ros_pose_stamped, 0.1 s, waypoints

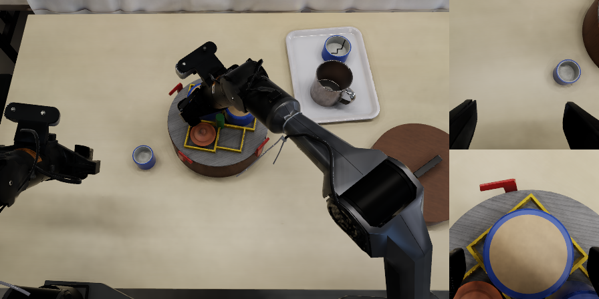R 416 45 128, 37 33 -87, 65 -76 -1, 99. L 256 279 203, 52 -3 -86, -12 -99 -4, 71. Camera 8 -16 849, 37 3 -93, 3 -100 -1
right_pose: {position: {x: 0.4160, y: 0.0454, z: 0.1276}, orientation: {x: -0.906, y: -0.335, z: -0.241, w: 0.093}}
right_gripper: {position: 0.0988}
left_pose: {position: {x: 0.2564, y: 0.2793, z: 0.2033}, orientation: {x: -0.961, y: 0.064, z: -0.269, w: 0.003}}
left_gripper: {position: 0.0712}

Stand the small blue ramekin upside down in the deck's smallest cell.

right_pose: {position: {x: 0.3791, y: -0.0048, z: 0.1600}, orientation: {x: -0.906, y: -0.339, z: -0.236, w: 0.089}}
right_gripper: {position: 0.0998}
left_pose: {position: {x: 0.3020, y: 0.2169, z: 0.1298}, orientation: {x: -0.971, y: 0.197, z: -0.137, w: -0.016}}
left_gripper: {position: 0.0701}
